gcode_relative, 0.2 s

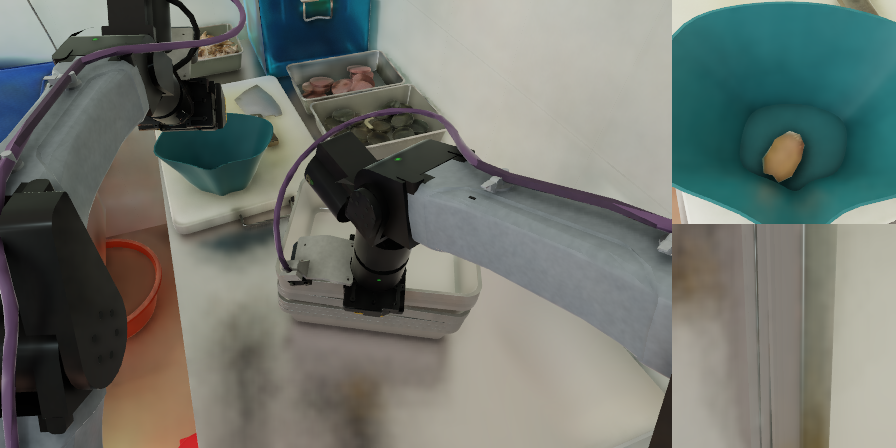R 363 15 119, 27 4 -96, 96 -12 26, 10. L 592 269 237, 75 5 -66, 7 -100 0, 56. Camera 20 52 595, 70 1 -71, 1 -100 0

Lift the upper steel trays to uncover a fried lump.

T1 G91 G1 X3.9 Y1.8 Z8.9 A0.1 B-0.5 C0.0 S0.0
T2 G91 G1 X-0.6 Y-0.3 Z1.0 A0.0 B0.0 C0.0 S55.9
